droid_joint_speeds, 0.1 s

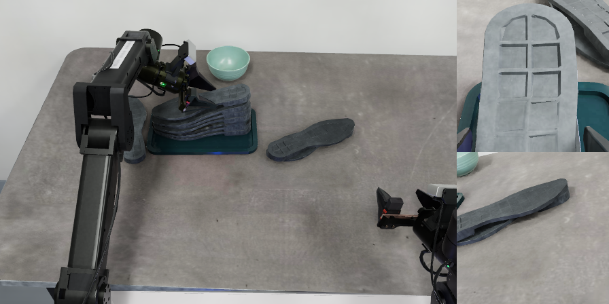R joints 5 0 0 -12 -12 15, 235 -255 116, 93 26 -26, 19 -94 -29, 88. L joints -4 149 140 -65 57 73, 531 120 106, 7 -84 -54, -100 -8 -2, 57. Camera -318 63 822, 68 1 -73, 2 -100 0

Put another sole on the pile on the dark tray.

[0.00, 0.00, 0.00, 0.00, 0.00, 0.00, 0.00, 0.00, 0.00, 0.00, 0.00, 0.02, 0.00, 0.18]
